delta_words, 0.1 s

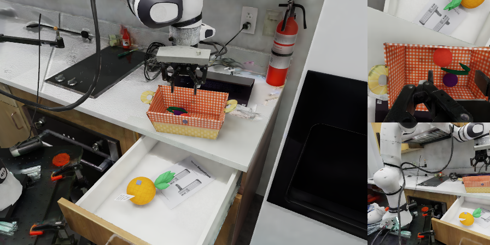R 1 461 745, -1 100 1, -99 -1 14, 68. Camera 836, 0 62 78, 100 0 0

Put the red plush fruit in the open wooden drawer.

R down 14 away 2 tipaway 0 open 1
